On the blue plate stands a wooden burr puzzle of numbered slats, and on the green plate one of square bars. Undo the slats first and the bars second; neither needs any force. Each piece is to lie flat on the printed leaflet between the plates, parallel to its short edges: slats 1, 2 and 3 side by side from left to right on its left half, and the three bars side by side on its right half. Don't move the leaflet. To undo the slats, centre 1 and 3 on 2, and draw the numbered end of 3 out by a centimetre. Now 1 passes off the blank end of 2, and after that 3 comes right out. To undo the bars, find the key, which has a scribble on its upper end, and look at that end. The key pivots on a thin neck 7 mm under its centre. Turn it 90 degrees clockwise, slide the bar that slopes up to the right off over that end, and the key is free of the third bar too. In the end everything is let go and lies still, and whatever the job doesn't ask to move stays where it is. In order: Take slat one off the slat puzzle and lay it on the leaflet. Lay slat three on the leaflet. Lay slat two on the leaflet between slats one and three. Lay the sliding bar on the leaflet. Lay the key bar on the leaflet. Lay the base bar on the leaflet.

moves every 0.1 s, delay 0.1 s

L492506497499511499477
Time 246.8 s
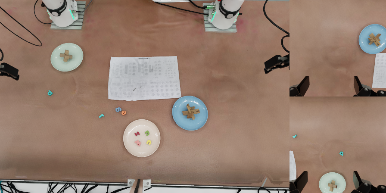C572 R374662324500600504400499506088e370597440 L625659327502600504400502496088e630594442

L484512495498522497477
L471522490497537494478
L462530487496547491495
L455536485497553489500
L452539485497556488500
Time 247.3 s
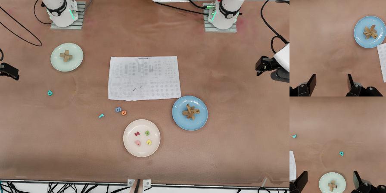C572 R374662324500600504400499506088e370597440 L617665324507600500405506531066e628594442

L452540484499557487500
L452541483500557486500
L452541482502556484500
L452542481503556484500
L451543480504556483500
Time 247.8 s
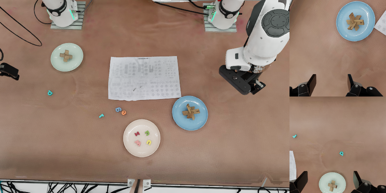C572 R374662324500600504400499506088e370597440 L597680319520598491451518585066e623596437

L451543479505556482500
L452544479507555481500
L451543479508555480500
L452542477510554479500
L452541475511553478500
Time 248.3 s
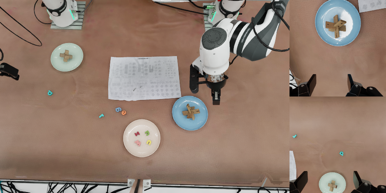C572 R374662324500600504400499506088e370597440 L579698314532593481522512597066e616602427

L455541475512552477500
L456541475513551477500
L460541476515550475500
L463540477516549474500
L469538479517548473500
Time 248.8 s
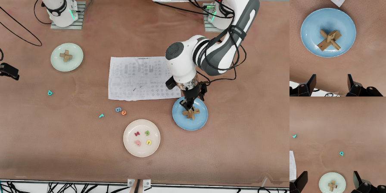C572 R374662324500600504400499506088e370597440 L564715309542586471577483561066e606613416

L474536482518547471500
L481530485517541473500
L485525487516536474500
L491524488511525482500
L494525490507515488500
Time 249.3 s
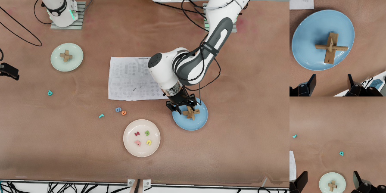C572 R374662324500600504400499506088e370597440 L556731306550578463585448507066e598625409

L497517491503508493500
L498507492501505495500
L497499492500503497500
L497494493499503497500
L497492493499502498500
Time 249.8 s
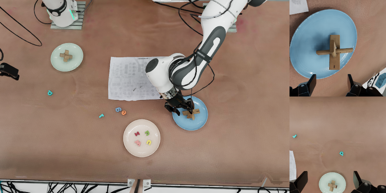C572 R374662324500600504400499506088e370597440 L556738305552577463582443497066e596630406

L497493494499502498500
L498495496
L499497498
hold
hold
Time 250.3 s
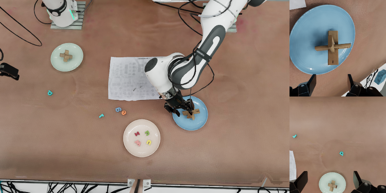C572 R374662324500600504400499506088e370597440 L555735303552575461581442497066e596630406

L500502500
hold
hold
hold
hold
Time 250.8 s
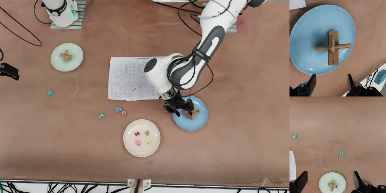C572 R374662324500600504400499506088e370597440 L555736303553575461581441496066e596631406

hold
L504504499503497501500
L508508498506494502500
L511514498506494502500
L512520499505495503500
L511523501504497503500
L510523504504498503500
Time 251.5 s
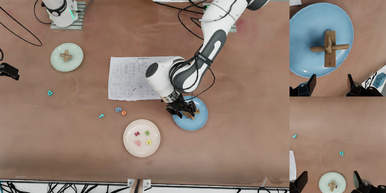C572 R374662324500600504400499506088e370597440 L559738301555575465580440498066e596633404

L507521504503498503500
L506519503502499504500
L505517503501499504500
L505516503500499504500
L505514504500499504500
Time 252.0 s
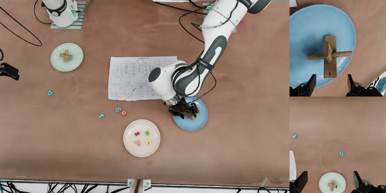C572 R374662324500600504400499506088e370597440 L562744302556576467580440498066e597635402

L505512504500500503500
L504509504499500503500
L503506504499500503500
L502504503499499503500
L502503503499499503500
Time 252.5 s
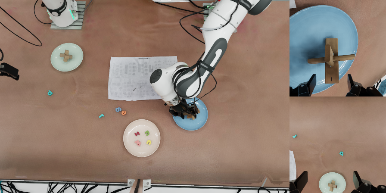C572 R374662324500600504400499506088e370597440 L563747302556577468580441497066e597636402

L502503503499499503500
L502503503499499503500
L503503503
L503501504
L502498504
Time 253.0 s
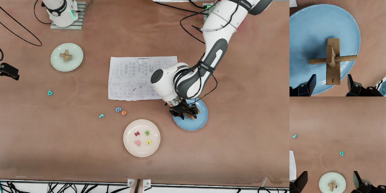C572 R374662324500600504400499506088e370597440 L563748302554578468581442497066e598636402

L501496504
L500496503
L500497503
hold
hold
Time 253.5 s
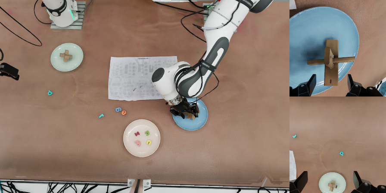C572 R374662324500600504400499506088e370597440 L564747303554578468582443498066e598635402

L500502500
L499502499
L499502499
L499501499
L499501499
L499501499
L499501499
L499501499
L499501499
L499501499
L499501499
L499501499500500500460
L499501499500500500460
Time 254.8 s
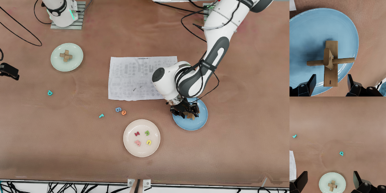C572 R374662324500600504400499506088e370597440 L564747303554578468582443498066e598634402

L499501499500500500460
L499501499500500500460
L499501499500500500468
L499501498500500500471
L499501498500500500471
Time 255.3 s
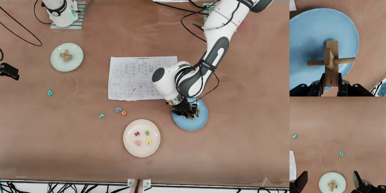C572 R374662324500600504400499506088e370597440 L564748303554578468582443498028e598634402

L499501498500500500471
hold
hold
hold
hold
R512506504502498494478 L499491501
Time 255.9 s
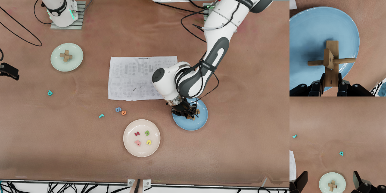C572 R374662324500600504400499506088e370597440 L564748303554578468582443498028e598634402

R524513508503496489478 L499481502
R545524515505493480478 L497470505496496504490
R559533520506491474493 L496459508493492508490
R568539522506490471500 L491450516486481517490
R571541523505490470500 L488446524481473525490
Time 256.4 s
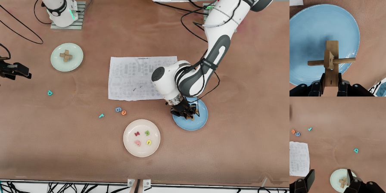C572 R388669328519598510402519500066e370597440 L561743302551580467585448505028e599632404

R573541523504491470500 L484448535479466531490
R573540524503492471500 L483451543479462534490
R573539524502493471500 L480458551482460535490
R573538525501493471500 L477463556484459536490
R573537525500494471500 L474469560486458536490
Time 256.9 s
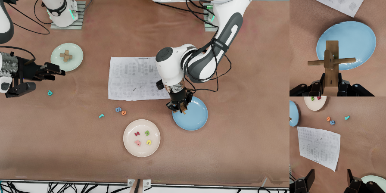C572 R416684337552583521417554491066e371598438 L549727309531588464584492553028e603618413

R573537524500495471500 L471474562488457537490
R573536523500496471500 L470478564491456537490
R573536523500496470500 L468481565494455537490
R574535522499496469500 L467484566497455536490
R575534521498497468500 L466486566499455536490
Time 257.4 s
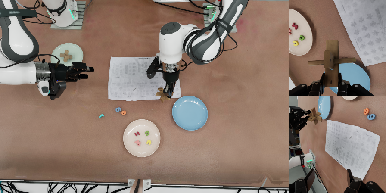C572 R445698347577557527444582486066e373602431 L532719327506593463536533588028e607606425

R575532520498498466500 L466489566502455536490
R575531520498499465500 L467491565505455536490
R565525516498499468500 L471492561507457535490
R556518513499500470500 L474493557509458533490
R548509509499500479500 L481494549508467526490
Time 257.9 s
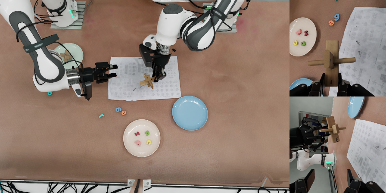C572 R470710355592526529478596483066e376612418 L515717345484592464473531591028e607602433

R544502504499501487500 L486495543507475519490
R531495499499501493500 L496495530504485510490
R521491497499501496500 L504495520502492505490
R511492494 L510494513501496502490
R506494493 L512494510500497501490
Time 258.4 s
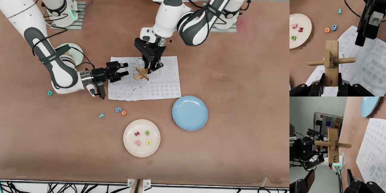C572 R484714360595510531495598483066e378620411 L506717357472589465441512580028e606600436

R505495494 L513495510
R504496494 L513495510
R504497496 L512495509
R503498497 L510497507
R503500499 L507498504
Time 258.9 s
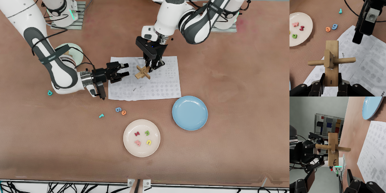C572 R485712359595509529496598483066e378620411 L508716359472589465439512578028e607599438

L503501501
L500502499
L498503498
L497502498
L496502498
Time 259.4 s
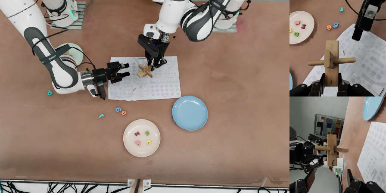C572 R486712358595509529496598482066e379620411 L510715360472589464439512578028e609598440

L496502498
L496502498
L496502498
L496502498
L496502498
L497501498
L497500498
L498499499
hold
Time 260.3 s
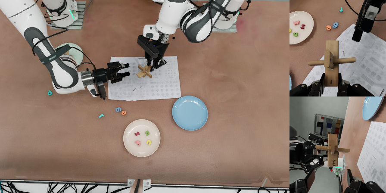C572 R486713359595509529496598482066e379621410 L509716359472589465439512578028e608598439

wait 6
R504502502504496496500
R509504505508492492500
R515504507508492492500
R518505507507493494500
R518504507505495497500
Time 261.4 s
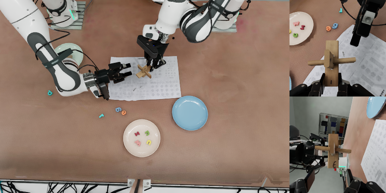C572 R489713359595502532502599486066e379624408 L509715359472589464439512578028e608598439

R518498508503496499500
R516494507502496500500
R515493506502497500500
R514494503502498501500
R513496501
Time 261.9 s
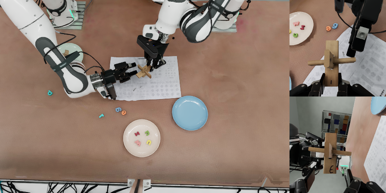C572 R495714362594500535505599487066e382629405 L509715359472589464439512578028e608598439

R511498500
R510498499
R507499499503500501500
R504499498503500501500
R502499498503500500500
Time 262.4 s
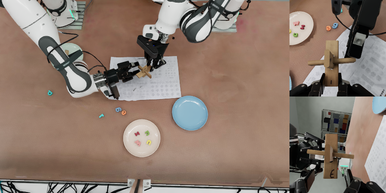C572 R498714362593500536505599487066e384629405 L509715359472589465439512578028e608598439

R502498498
R502498498
R501497499
R501497499
R500498500
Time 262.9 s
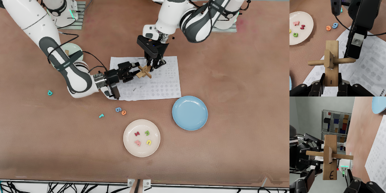C572 R499714362594500535505599488066e384629405 L509715359472589465439512578028e608598439

hold
hold
hold
hold
hold
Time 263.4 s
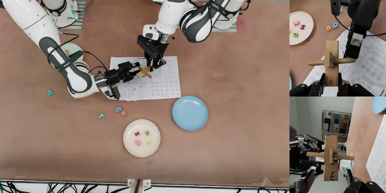C572 R499713362594499535505599489066e384630405 L509715359472589465439512578028e608598439

hold
hold
hold
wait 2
R499500501500499501460
R499500501500499501460
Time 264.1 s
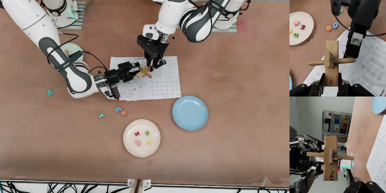C572 R499713361594499535505599490066e383630405 L509715359472589464439512578028e608598439

R499500501500499501460
R499500501500499501460
R499500501499499501464
R499500501499499501472
R500500501499500501472
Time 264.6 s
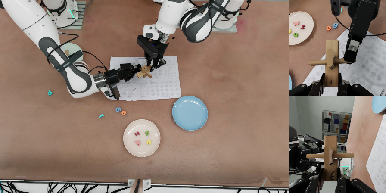C572 R499713362594499535505599490027e383630405 L509715359472589464439512578028e608598439

R500500500500500500472
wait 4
R499500501499501501490
R499500502498502501490
R498500504497503502490
R498500505496504503490
R497500506496505503490
R496499507496506502490
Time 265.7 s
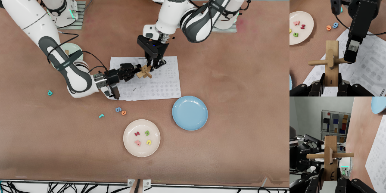C572 R499714362594501535503599488027e383629405 L509715359472589465439512578028e608598439

R496499507496506501490
R497499507497505501490
R497499506498504500490
R498499505498504500490
R498499504498504499490
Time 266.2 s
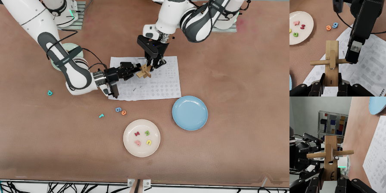C572 R499714363594504533501599486027e383626407 L509715359472589464439512578028e608598439

R498499504498504499490
R498499504499503500490
R498499503
R498499501
hold
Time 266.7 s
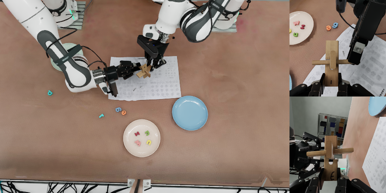C572 R498714364595504530500599485027e383624408 L509715359472589464439512578028e608598439

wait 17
R502498500
R502497500
R502494501
R502491501
R501490502
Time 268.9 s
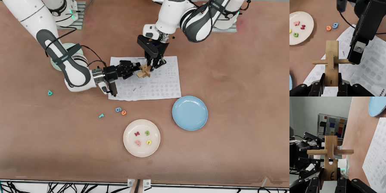C572 R498713364595505530500599484027e383623409 L509715359472589464439512578028e608598439

R501488502
R500487503
R500486503
R500485503
R499484504 L498501501
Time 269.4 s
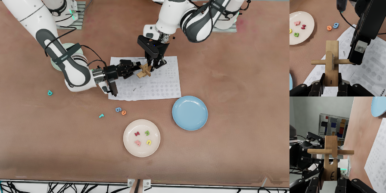C572 R499711364595503530502599484027e382623409 L509715359472589464439512578028e608598439

R499484504 L498501501
R499484504 L497501502
R498484505 L497501502
R497485505 L497500502
R497485506 L497500501
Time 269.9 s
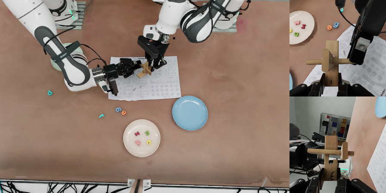C572 R499708364595503531503599483027e382622410 L510715359472589464439512578028e608598439

R496485506 L498499501
R497486506502501502490
R497485506502501502490
R497485505502502502490
R497486505502502502490
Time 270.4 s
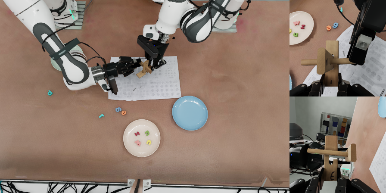C572 R499704364595502531503598483027e382620412 L509715359472589464439512578028e608598439

R497485505502502502490
R496485506502501503490
R496485506502501503490
R497485506502501503490
R497485506502501503490
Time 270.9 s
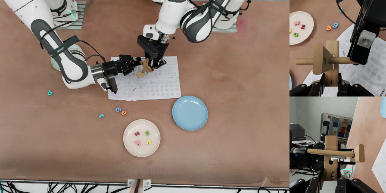C572 R499701365595502531503599483027e382618413 L509715359472589464439512578028e608598439

R497486506502501502490
R497488505502501502490
R496491505502502502490
R496493504502502502490
R497494504502502502490
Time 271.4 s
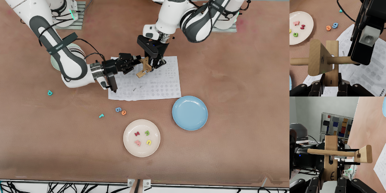C572 R499699365595502531503599483027e382616415 L509715359472589464439512578028e608598439

R497494504502501502490
R497493504
R498494503
R498495502
R498498501
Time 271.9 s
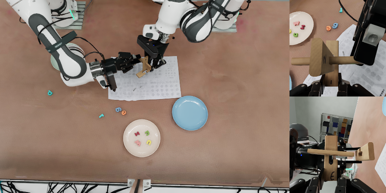C572 R499697366595503531502599485027e381615416 L509715359472589464439512578028e608598439

hold
R500503499
R501504498
R501503498
R501503497
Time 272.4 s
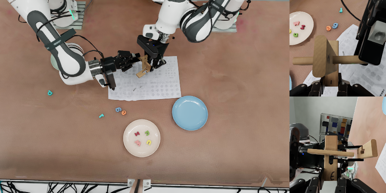C572 R498697367595503530501599485027e381613417 L509715359472589464439512578028e609598440

R502502498
R502502498
R503502498
R503502498
R503502498 L511501507
R503502498 L521502514
R503502499 L535507520504491500490
R502501499 L546509525507482501490
R502501498 L558518524511468502490
R502500498 L566525521513459502490
R501500498 L568539513513452500490
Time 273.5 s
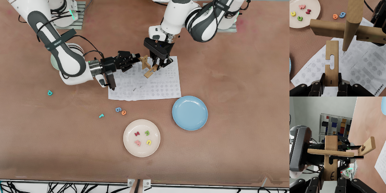C572 R498697367595504530501599485027e381614417 L517720363476591467429507570028e611597442

L565550505513448500490
L553556498511451499490
L541560494508455498490
L527562493505468498490
L517561493503480498490
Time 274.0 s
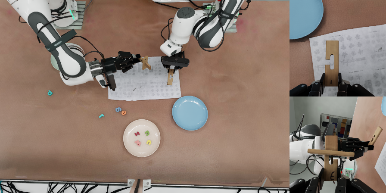C572 R498697366595503530501599485027e381614417 L541738364495596474401498511028e610599438

L507552493501490498490
L502543493500495499490
L499531494
L498521494
L498511495
